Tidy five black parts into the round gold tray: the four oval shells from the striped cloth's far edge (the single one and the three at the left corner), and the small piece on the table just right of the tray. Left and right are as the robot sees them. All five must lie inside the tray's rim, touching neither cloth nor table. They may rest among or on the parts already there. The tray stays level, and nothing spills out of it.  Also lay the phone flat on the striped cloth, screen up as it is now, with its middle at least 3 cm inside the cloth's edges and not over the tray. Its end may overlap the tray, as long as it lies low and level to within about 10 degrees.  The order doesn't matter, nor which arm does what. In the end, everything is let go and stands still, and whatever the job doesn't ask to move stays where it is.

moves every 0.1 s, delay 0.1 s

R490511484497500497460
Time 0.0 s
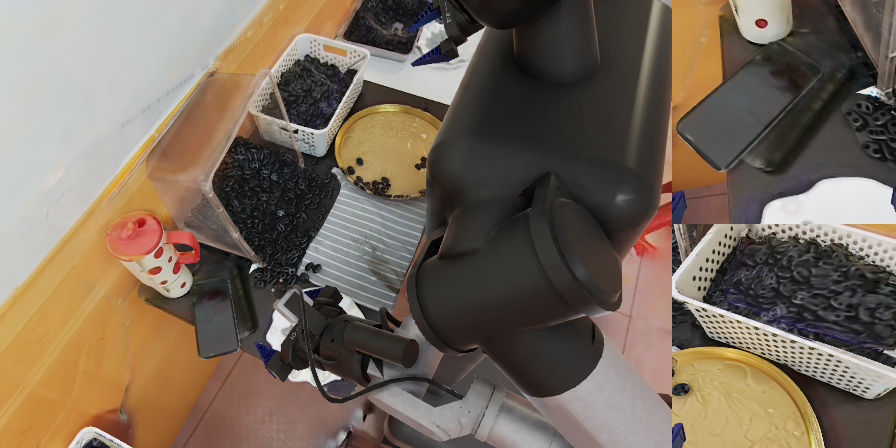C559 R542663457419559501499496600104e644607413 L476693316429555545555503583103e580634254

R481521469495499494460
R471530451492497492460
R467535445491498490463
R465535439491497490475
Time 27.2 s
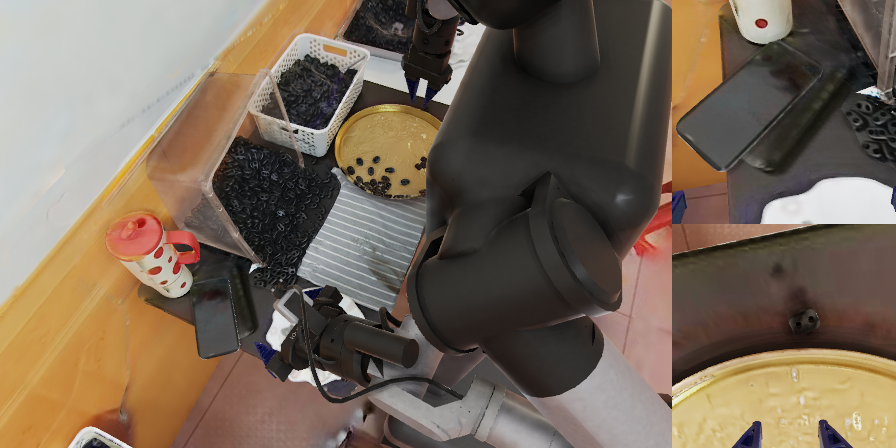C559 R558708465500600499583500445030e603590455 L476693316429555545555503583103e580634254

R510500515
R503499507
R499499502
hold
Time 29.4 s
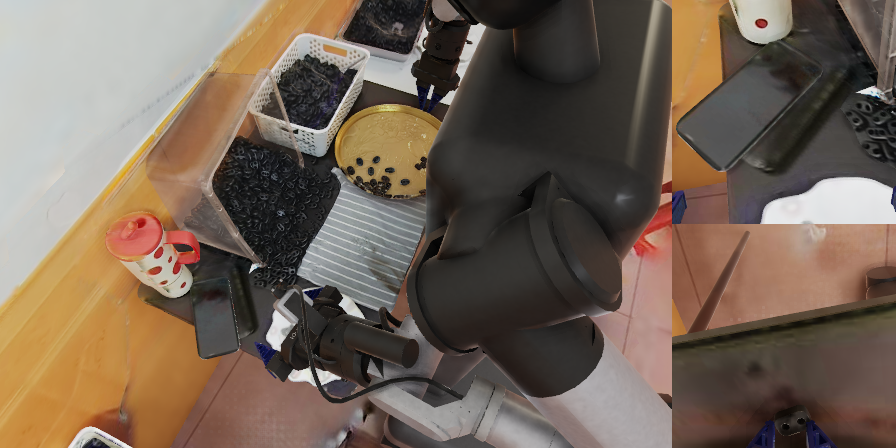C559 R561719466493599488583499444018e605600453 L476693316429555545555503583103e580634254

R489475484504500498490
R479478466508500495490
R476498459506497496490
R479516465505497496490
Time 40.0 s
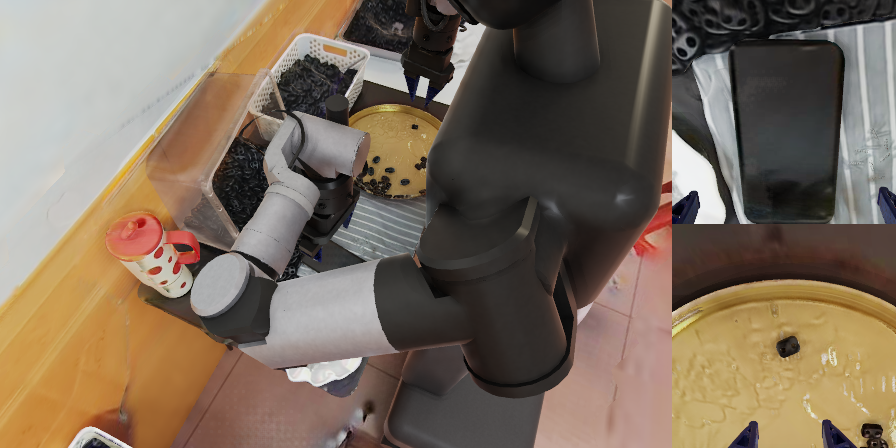C559 R553699452500600500583500445033e601581454 L501700356500600500556500583090e478629297

hold
hold
hold
hold
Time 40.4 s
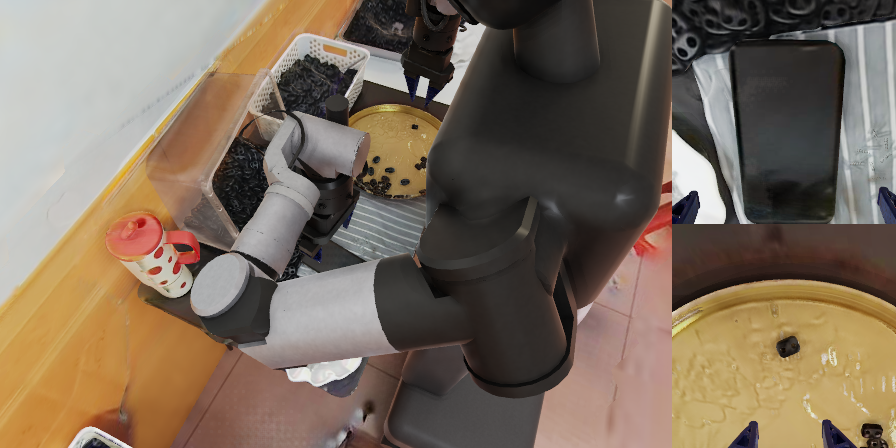C559 R553699452500600500583500445033e601581454 L501700356500600500556500583090e478629297

hold
hold
hold
hold
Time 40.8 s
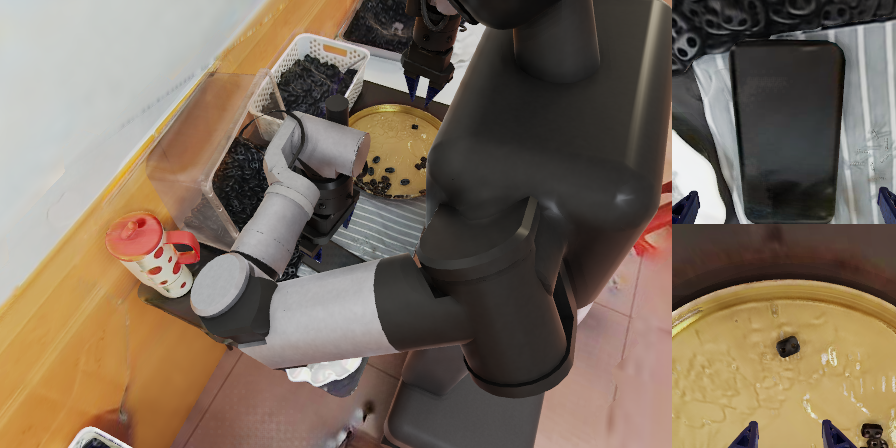C559 R553699452500600500583500445033e601581454 L501700356500600500556500583090e478629297

done
